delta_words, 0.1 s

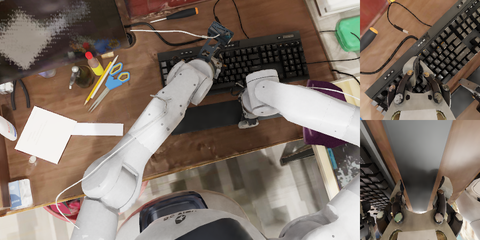R 201 1066 266, -1 100 7, 18 7 -98, 72. L 118 1023 429, 39 70 60, 83 0 -55, 0. Camera 1081, 0 98 22, 100 0 0

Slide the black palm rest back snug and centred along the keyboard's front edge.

R right 0 tipaway 0 close 18 L right 2 up 1 tipaway 0
